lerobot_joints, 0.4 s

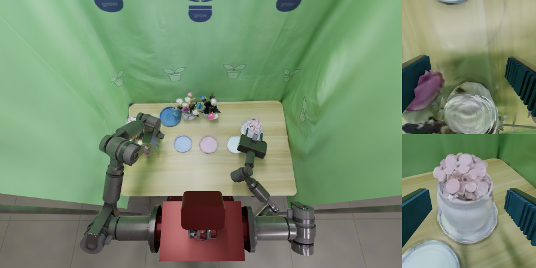R joints 112 -96 47 97 -42 -85 -123, 485 -304 130, 83 -29 -47, -33 -94 -1, 74. L joints -42 105 -108 83 -2 45 78, 452 250 94, 1 -9 -100, -99 16 -2, 73. Camera 38 14 1246, 37 -1 -93, 0 -100 1
{"right_j1.pos": 112.4, "right_j2.pos": -95.5, "right_j3.pos": 46.5, "right_j4.pos": 96.6, "right_j5.pos": -42.3, "right_j6.pos": -85.0, "right_j7.pos": -123.0, "right_grip.pos": 100, "left_j1.pos": -42.3, "left_j2.pos": 105.3, "left_j3.pos": -107.5, "left_j4.pos": 82.7, "left_j5.pos": -1.9, "left_j6.pos": 45.5, "left_j7.pos": 77.5, "left_grip.pos": 99}

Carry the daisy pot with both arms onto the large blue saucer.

{"right_j1.pos": 112.4, "right_j2.pos": -95.5, "right_j3.pos": 46.5, "right_j4.pos": 96.6, "right_j5.pos": -42.3, "right_j6.pos": -85.0, "right_j7.pos": -123.0, "right_grip.pos": 99, "left_j1.pos": -43.4, "left_j2.pos": 105.6, "left_j3.pos": -105.9, "left_j4.pos": 82.5, "left_j5.pos": 1.8, "left_j6.pos": 49.3, "left_j7.pos": 76.8, "left_grip.pos": 100}
